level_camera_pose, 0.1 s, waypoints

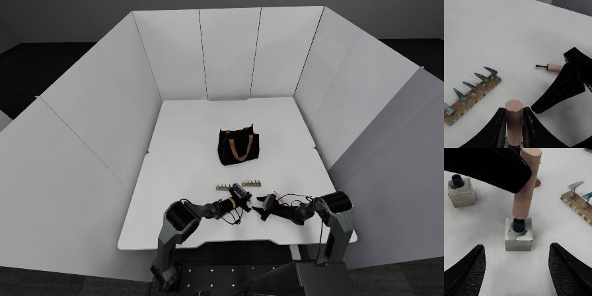R 171 913 359, -72 52 46, 53 -1 85, 51. L 126 865 384, 72 46 52, 60 -4 -80, 13. Camera 963, -1 78 63, 100 2 0
R543728340428552546553499585051 L531716346572546552560496420013

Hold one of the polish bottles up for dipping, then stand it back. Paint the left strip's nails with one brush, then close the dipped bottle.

R543728340428552546554499584052 L531718346571547552561496421000
